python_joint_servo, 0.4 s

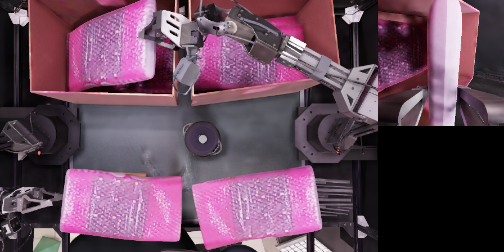R joints -29 15 -16 32 42 -131, 229 93 315, 4 83 -55, 1 55 83, 32. L joints -132 20 54 54 95 -78, -202 412 120, -8 -100 -1, -1 -1 100, 53. Camera 8 -2 921, 2 0 -100, -1 -100 0
right.servo_j([-0.501, 0.270, -0.286, 0.559, 0.735, -2.282])
right.gripper.move(0.032)
left.servo_j([-2.304, 0.344, 0.945, 0.935, 1.650, -1.360])
left.gripper.move(0.053)

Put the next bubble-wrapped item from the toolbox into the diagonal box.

right.servo_j([-0.502, 0.270, -0.281, 0.564, 0.730, -2.290])
right.gripper.move(0.054)
left.servo_j([-2.237, 0.338, 0.982, 0.998, 1.617, -1.376])
left.gripper.move(0.054)
